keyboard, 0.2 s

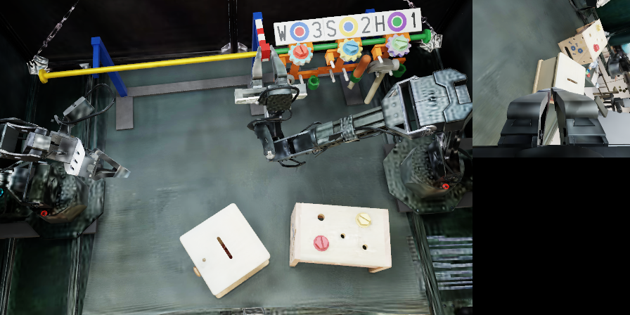R 50 701 526, -8 -36 93, -99 -4 -11, 18. L -241 748 270, 79 61 -2, 52 -69 -51, 0. Camera 1003, -2 93 37, 100 2 0

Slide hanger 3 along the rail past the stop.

R> s1 z20
